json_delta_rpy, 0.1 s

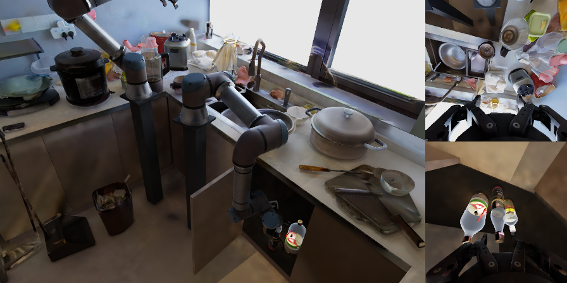R 110 -737 -416, 70 6 -71, -8 100 0, 62. L 371 266 525, 50 -2 -87, 4 100 0, 88. Camera -960 -1035 897, 65 47 -60, 60 -80 2

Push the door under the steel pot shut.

{"right": {"position": {"x": -11.6, "y": -0.6, "z": 11.0}}}
